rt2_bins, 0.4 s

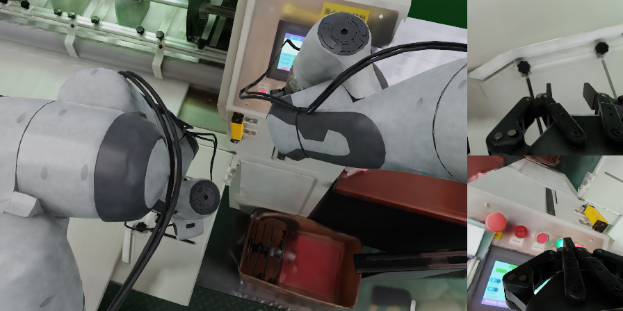R 544 -143 406, 28 2 -96, -6 100 0, 0. L 406 191 131, 25 38 -89, 83 -56 0, 50. Camera 110 16 1098, 41 -2 -91, -5 -100 0

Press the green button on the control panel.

0 136 135 118 127 130 127 255 128 128 128 128 128 128 112
